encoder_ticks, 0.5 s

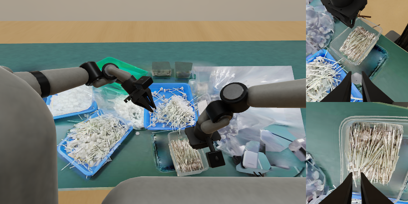R joints -67 49 -91 -112 -51 -33 -56, 337 -105 106, 1 -4 -100, -20 98 -5, 11. L joints -54 47 -64 -83 26 -33 -78, 431 65 211, -42 -66 -62, -75 64 -17, 13. Torso joints 640. Base. Camera 64 61 621, 70 0 -72, 0 -100 0
1285,2607,1016,772,1468,1668,1411,11,1436,2581,1322,1102,2339,1675,1155,13,640,0,0,2048

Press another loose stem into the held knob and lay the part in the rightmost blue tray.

1287,2607,1015,772,1468,1670,1405,12,1436,2597,1317,1088,2386,1706,1155,8,640,0,0,2048
